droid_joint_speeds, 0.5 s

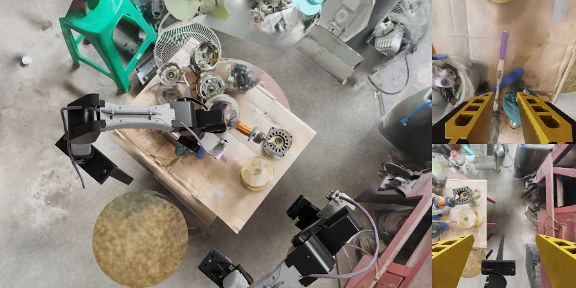R joints -13 77 97 -83 -6 -11, 276 -355 294, 45 1 -89, 1 -100 -1, 94. L joints -44 109 85 -58 4 40, 269 34 81, 5 -14 -99, -99 -10 -3, 34. Camera 90 -172 1304, 16 13 -98, 63 -77 0

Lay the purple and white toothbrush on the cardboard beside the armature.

[0.00, 0.00, 0.00, 0.00, 0.00, 0.00, 0.00, -0.04, 0.07, 0.04, 0.02, 0.02, 0.12, 0.64]
